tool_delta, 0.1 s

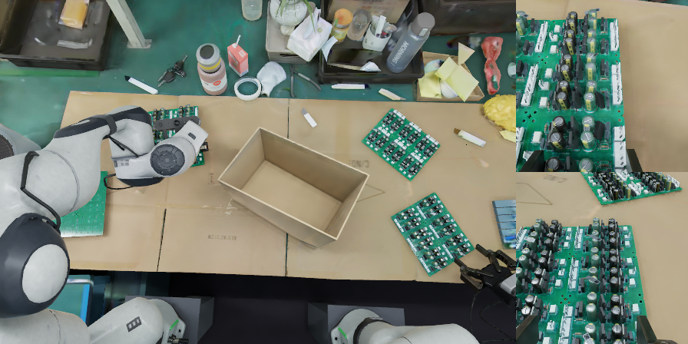R 625 1025 51, -38 59 71, 88 1 47, 77. L -221 990 377, -6 90 43, 99 0 14, 66. Camera 1073, 0 96 29, 100 0 0

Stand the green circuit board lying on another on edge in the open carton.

R500500500500500500501 L525499477500492503460
